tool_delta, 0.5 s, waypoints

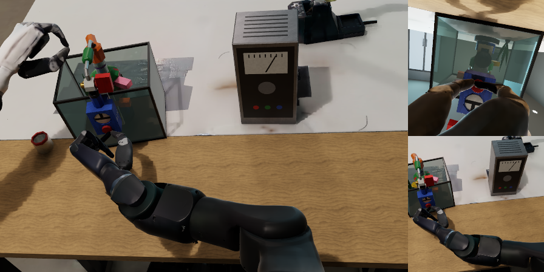R -278 613 545, 3 21 98, -98 18 -1, 0, tips -19 84 178, -21 115 185, -26 87 129, -44 91 126, -64 96 121. L -332 476 654, 79 49 36, 20 -77 61, 0, tips 11 105 156, 9 140 158, 19 114 109, 37 109 105, 54 114 103. Camera 710, -11 76 64, 99 14 0

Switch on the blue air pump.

R497499500500499501500t500500500i500500500 L510505519490494490500t500500500i500500500r500500500
